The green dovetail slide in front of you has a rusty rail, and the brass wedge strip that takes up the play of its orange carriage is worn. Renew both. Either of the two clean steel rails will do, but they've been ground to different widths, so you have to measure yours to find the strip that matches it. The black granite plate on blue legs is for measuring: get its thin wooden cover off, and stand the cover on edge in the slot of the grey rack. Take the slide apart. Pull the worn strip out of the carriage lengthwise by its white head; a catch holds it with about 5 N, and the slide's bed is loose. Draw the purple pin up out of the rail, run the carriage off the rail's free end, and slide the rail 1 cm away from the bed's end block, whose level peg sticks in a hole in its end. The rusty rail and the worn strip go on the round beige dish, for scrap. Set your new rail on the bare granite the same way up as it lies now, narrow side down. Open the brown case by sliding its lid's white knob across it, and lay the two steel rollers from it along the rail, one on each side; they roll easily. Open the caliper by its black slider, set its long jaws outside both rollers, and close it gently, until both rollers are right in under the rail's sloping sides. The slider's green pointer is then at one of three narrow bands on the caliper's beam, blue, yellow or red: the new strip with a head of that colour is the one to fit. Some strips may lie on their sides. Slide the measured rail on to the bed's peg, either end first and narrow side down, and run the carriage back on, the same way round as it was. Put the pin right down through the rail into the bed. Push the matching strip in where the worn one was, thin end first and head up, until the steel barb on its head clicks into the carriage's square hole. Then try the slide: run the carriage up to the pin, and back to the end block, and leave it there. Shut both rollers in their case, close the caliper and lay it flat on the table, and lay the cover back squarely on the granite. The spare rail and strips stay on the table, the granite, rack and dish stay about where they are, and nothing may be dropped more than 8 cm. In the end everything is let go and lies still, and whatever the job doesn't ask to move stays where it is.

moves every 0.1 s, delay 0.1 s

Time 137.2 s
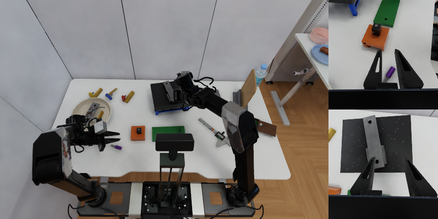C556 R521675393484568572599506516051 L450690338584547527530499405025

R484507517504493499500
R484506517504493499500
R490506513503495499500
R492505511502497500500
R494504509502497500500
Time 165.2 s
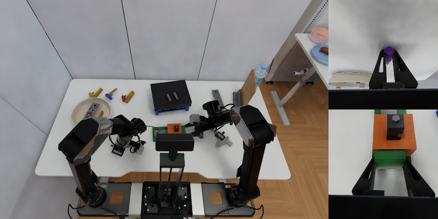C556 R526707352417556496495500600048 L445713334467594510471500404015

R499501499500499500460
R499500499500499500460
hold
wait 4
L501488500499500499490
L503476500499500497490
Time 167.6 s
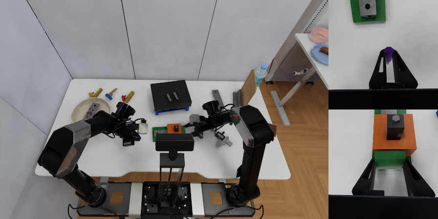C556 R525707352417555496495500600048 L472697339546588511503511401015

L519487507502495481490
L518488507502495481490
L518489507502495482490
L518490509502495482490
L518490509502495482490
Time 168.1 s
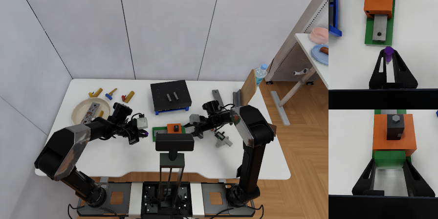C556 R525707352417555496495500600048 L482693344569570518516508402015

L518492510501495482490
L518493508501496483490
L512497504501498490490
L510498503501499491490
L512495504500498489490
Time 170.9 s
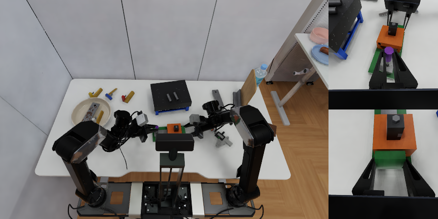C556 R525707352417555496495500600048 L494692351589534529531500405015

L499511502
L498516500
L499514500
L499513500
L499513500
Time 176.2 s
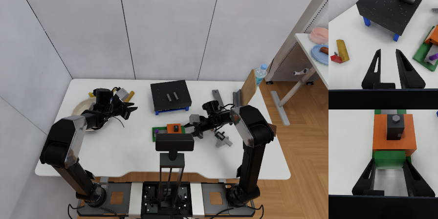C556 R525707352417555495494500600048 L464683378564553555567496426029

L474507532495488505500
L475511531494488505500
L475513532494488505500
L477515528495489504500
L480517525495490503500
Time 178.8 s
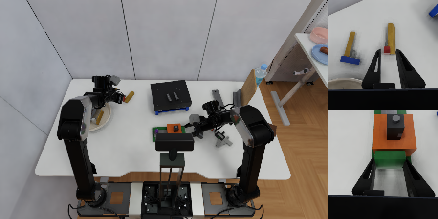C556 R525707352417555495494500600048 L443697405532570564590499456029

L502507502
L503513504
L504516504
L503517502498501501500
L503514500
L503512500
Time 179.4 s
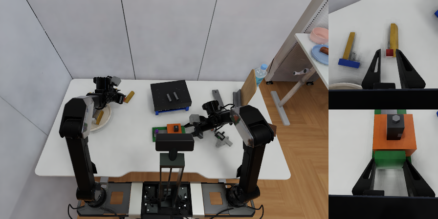C556 R525707352417555495494500600048 L443701407531570565590500457029

L503511499
L503511499
L503510499
L502508499
L502506499499501500470
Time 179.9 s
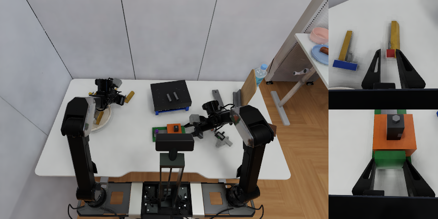C556 R525707352417555495494500600048 L443705408531570564590500457029

L502503499499500500470
L502502499499500500483
L502502498500501500487
L502502498500501500487
L502502498499501500487
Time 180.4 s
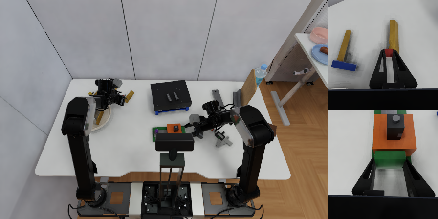C556 R525707352417555495494500600048 L443705408531570564590500457014

L501501499
hold
L501502499
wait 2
L499489499
L499477499
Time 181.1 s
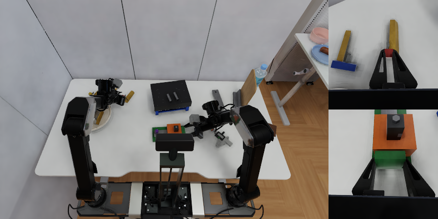C556 R525707352417555495494500600048 L443705408531570564590500457014

L504471492501505500490
L509467489503510500490
L514472484504514499490
L516479480505516499490
L517489476504517499490
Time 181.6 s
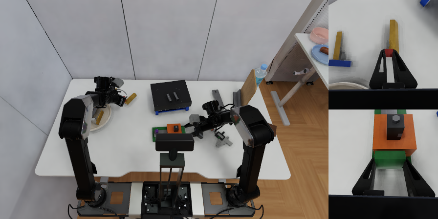C556 R525707352417555495494500600048 L447699401540573556582498443014

L517494475503517499490
L517494476502517499490
L516495476502518499490
L517495477503518499490
L516496477503517499490
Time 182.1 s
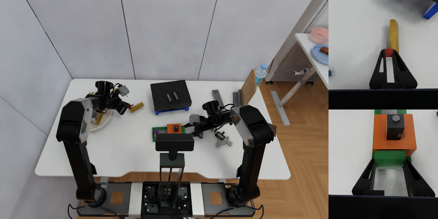C556 R525707352417555495494500600048 L456701388555573541561498421014

L517496476502517498490
L517496476502517498490
L517494477502518499490
L517492477502518499490
L517487478502517499490
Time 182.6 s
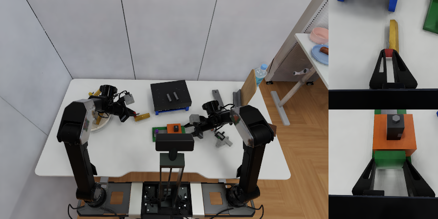C556 R525707352417555495494500600048 L464702375566572521533497406014

L516484479503517498490
L519486482503515498490
L519489487502510499490
L519491490503508499490
L513492495503505498490
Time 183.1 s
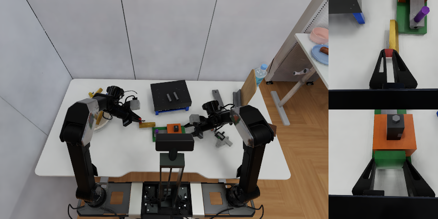C556 R525707352417555495494500600048 L472699365569572505510497401014

L510495498503502498490
L509497500
L510498500
L508498499
L508498500
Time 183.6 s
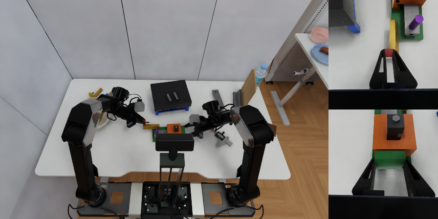C556 R525707352417555495494500600048 L477700364570571503506498400014

L507498500
L507497501
L505497501
L503496502
L501496502
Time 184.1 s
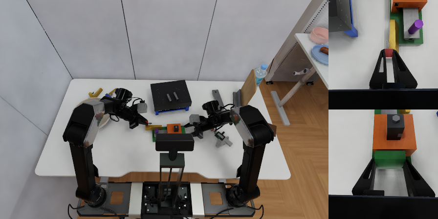C556 R525707352417555495494500600048 L480701363570571503506498400014

L500495503
L500495503
L500495502
L500496502
L500496502
L500498501
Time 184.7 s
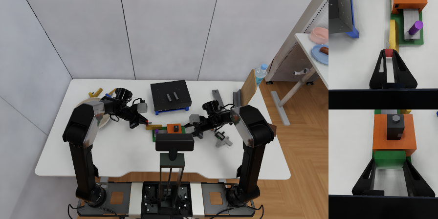C556 R525707352417555495494500600048 L480700363570571504506500400014

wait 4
L503502493
L506504486500501498490
L510505486
L513504492
L516502497
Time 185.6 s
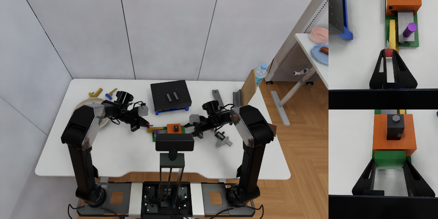C556 R525707352417555495494500600048 L482702360572569504506499400014

L516501499
L520502499
L524502501
L529502501
L527502500
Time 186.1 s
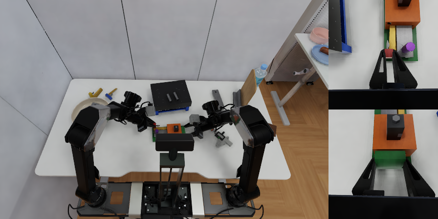C556 R525707352417555495494500600048 L490701360572569505507500400014

L520502500
L515503500
L515502500
L511502500
L510501501
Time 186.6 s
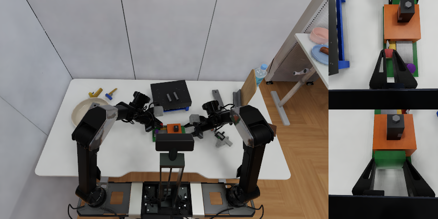C556 R525707352417555495494500600048 L499702360572569504506500400014

L510501501
L510502501
L509502500
L510501500
L512500501
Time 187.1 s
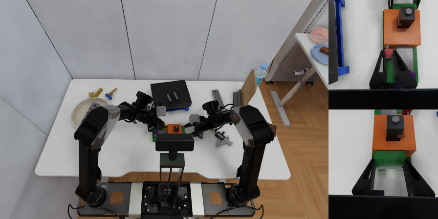C556 R525707352417555495494500600048 L502702360572570504506499400014

L511500501
L508500501
L504501500
L503501500
L503501500
L503501500
L503500500
L503500500
L503500500
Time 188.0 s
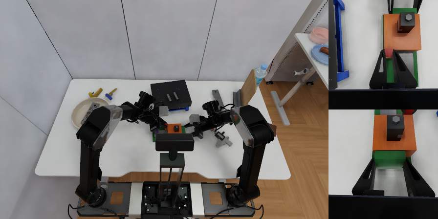C556 R525707352417555495494500600048 L504702360572570504506500400014

L502500500
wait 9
L502500500501500500517
L502500500501500500516
L500501499500500500513
L493504500
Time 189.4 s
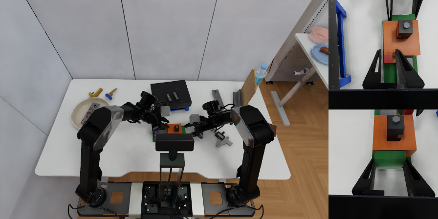C556 R526707352417555496495500600048 L507700360573568505505502400028

L494503501
L496502501
L497502500
L501493496499500500517
L504484491499501498517
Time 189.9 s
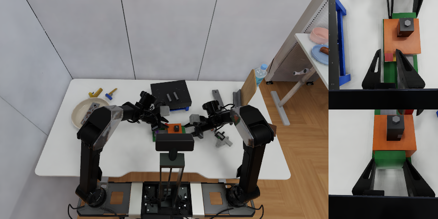C556 R526707352417555496494500600048 L506701360572569505506501400032

L512489485500501496510
L517494482502502494500
L513501482501502496500
L513502489
L515499497
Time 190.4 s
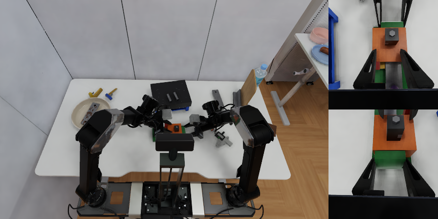C556 R525707352417555496494500600048 L510700354575566503505499400045

L516499499
L513500501
L511501500
L509501500
L508501500
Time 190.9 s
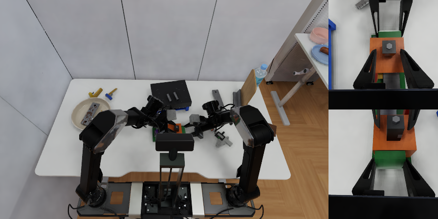C556 R525707352417555496494500600048 L516699353576565503504499400045

L509500500
L510500500
L508500499
L505500500501500499460
L503499500501500499460
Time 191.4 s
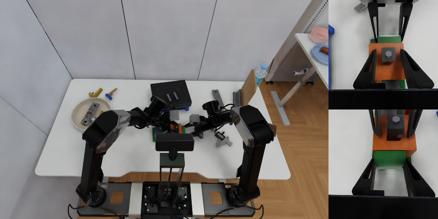C556 R525707352417555496494500600048 L519699353576565503504499400039

L502499500500500500468
L501500500500500500478
L501500499500500500478
L501500499500500500479
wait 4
L490500500
L482500500
L482500501
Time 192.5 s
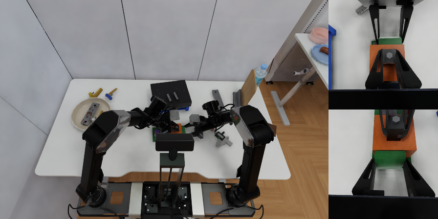C556 R525707352417555495494500600048 L518699354577564503505500400022

L480501502
L482501501
L482501501
L484501501
L487501501
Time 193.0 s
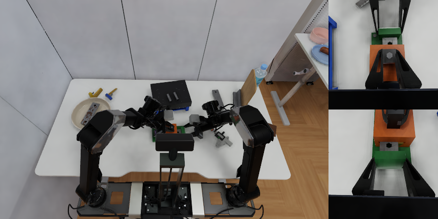C556 R525707352417555495494500600048 L512699353577563503504500400022

L488501501
L487501500
L487501500
L488501500
L492501500
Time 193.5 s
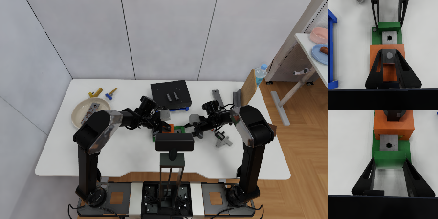C556 R525707352417555495494500600048 L509699353577563503504500400022

L494501501
L495501501
L495501501
L495501501
L495501501
L496501501
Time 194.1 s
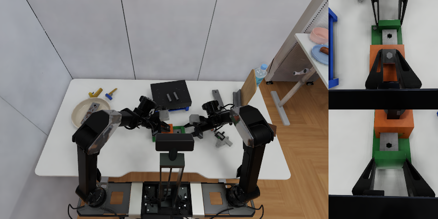C556 R525707352417555495494500600048 L508699353577563503504500400022

L498501500
hold
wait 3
L500500501500500500514
L500500500500500500507
hold
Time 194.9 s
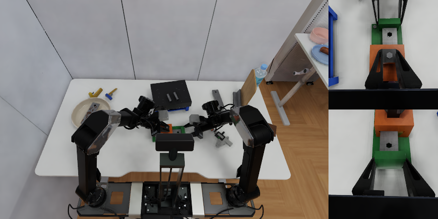C556 R525707352417555495494500600048 L507699353577564503504499400023

L502498500
L502498501
L502499500
hold
L493499499
L485499500
L481499497
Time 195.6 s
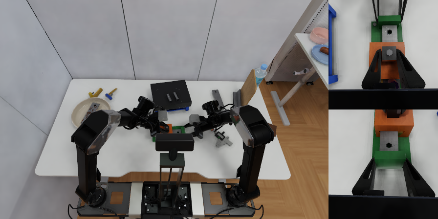C556 R525707352417555495494500600048 L505700353576565503504499400029

L483498495501499500500
L488498488
L491499484
L505497490
L518497497
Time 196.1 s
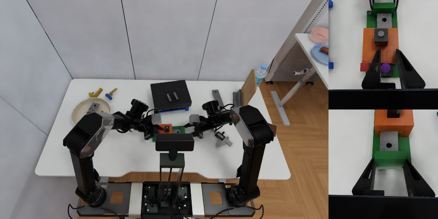C556 R525707352417555495494500600048 L499701349576565504505499400029

L528498500
L530500501
L528501500
L526502500
L520503500
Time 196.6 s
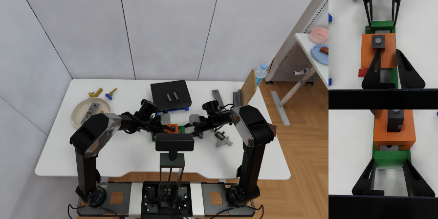C556 R525707352417555495494500600048 L510699349576565504506500400029

L516503500
L508503500
L506501499
L498494499
L492487500
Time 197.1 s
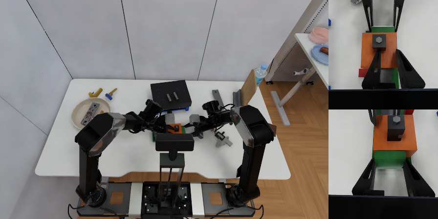C556 R525707352417555495494500600048 L513700349576565505506500400029

L486482500
L483478502
L489484501
L496490501
L500496500
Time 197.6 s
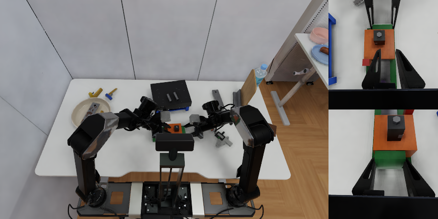C556 R525707352417555495494500600048 L509695349576565504505500400029

hold
hold
hold
hold
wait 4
R500500500500500500518
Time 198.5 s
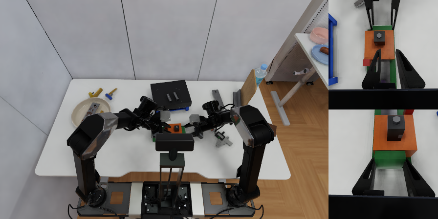C556 R525707352417555495494500600048 L509694349576565504505500400029

R500501500500500500518
R500500500500500500515
hold
hold
hold
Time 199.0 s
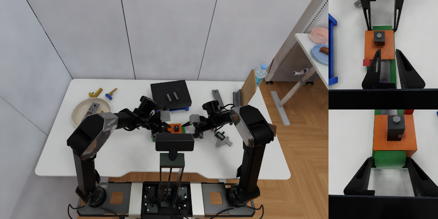C556 R525707352417555495494500600064 L509694349576565504505500400029

hold
R507489501 L492498501501496500513
R514477502 L484496502501493499513
R514466507501507499483 L478493501501491499518
R511461511501513499483 L476492501501490498511
R504463510501515499473 L474490500502489498511
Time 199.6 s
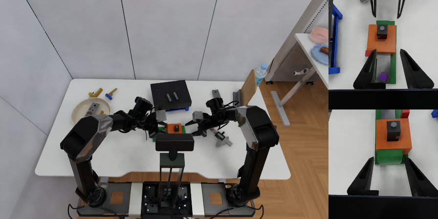C556 R529700352418557498499503600053 L503692349577564510513500401047

R500467511501517499482 L471490500502488498506
R496471515501518499486 L470489500502488497506
R493472516502517499494 L470489500502488497500
R492476519501517498494 L470489500502488497500
R490479521501517498500 L470489500502488497500
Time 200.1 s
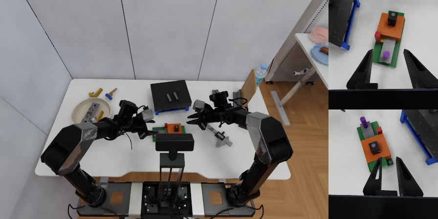C556 R529687360424561522531504595025 L490688350575560526532501405058

R489481524501517499500 L470489501502487497500
R489483524500516499500 L470489501502487498500
R489484526500517499500 L470489500502488498500
R488487526499517498500 L470489500502488497500
R488490525499517498500 L470491500502488497500
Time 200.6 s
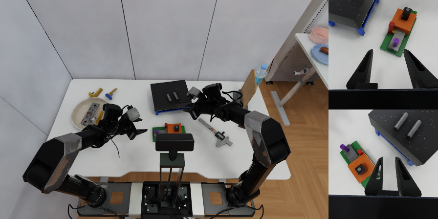C556 R525679372437564545560503580023 L476684350571557542550501413058

R488491526499517498500 L470491500502487498500
R488494526499517498500 L472491500501488498500
R488497526499517498500 L473491499501489497500
R489503523499515499500 L475493499501490498500
R490507519499513499500 L480494499501492498500
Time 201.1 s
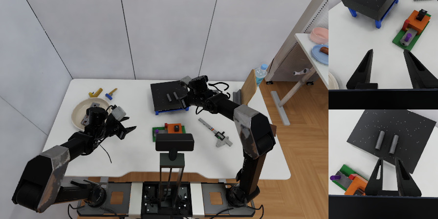C556 R521676385457567561583502556023 L463679351564553556566501424058

R493508515498511499500 L485495499501494498500
R494507511499508499500 L488498499500495499500
R495506509499506499500 L491499499500496499500
R496505507499505499500 L493499499500497499500
R497505506500505499500 L494500499499497499500
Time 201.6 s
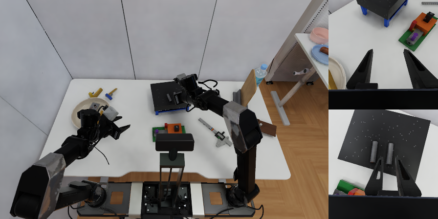C556 R518679392469569566591501542023 L457677351560551562572501430058

R497505506500505500500 L495500499
R497505506499504500500 L495500499500497500500
R497505506499504500500 L494500500
R498503504 L496500499
R499501501 L498501499
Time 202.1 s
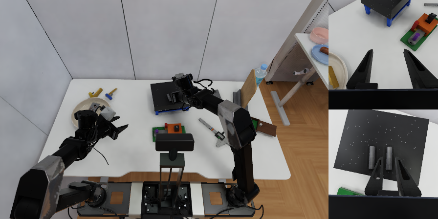C556 R517682395475569568594500535023 L455676351558550564574500433058

hold
hold
hold
L500502500
hold
L500502499
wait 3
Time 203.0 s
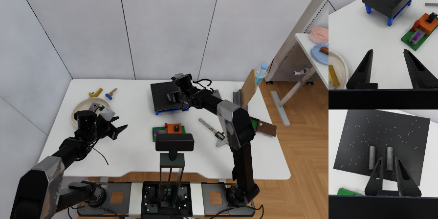C556 R517682395475570567594500534023 L454677351558550565574500433058

hold
R500506503
R501511504
R501513505500501499500
R502514504
R502510504
R502508502
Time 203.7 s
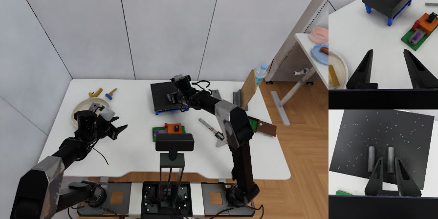C556 R516685396475570567594500534023 L454677351558550565574500433058

R502508502
R502510501
R502510501
R502508501
R502504501500500500477
